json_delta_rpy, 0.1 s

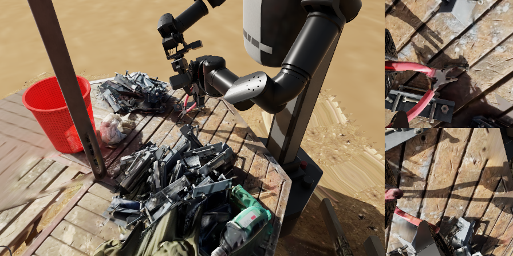R 254 -205 135, -10 66 -74, 54 66 52, 14. L 249 -122 139, -3 -34 -94, 5 -94 34, 12. Camera 621 812 892, -26 -70 -67, -94 35 0

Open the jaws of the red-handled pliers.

{"right": {"position": {"x": 0.4, "y": -0.4, "z": -1.7}, "grip": 0.00}, "left": {"position": {"x": 0.2, "y": 0.3, "z": -1.6}, "grip": 0.00}}
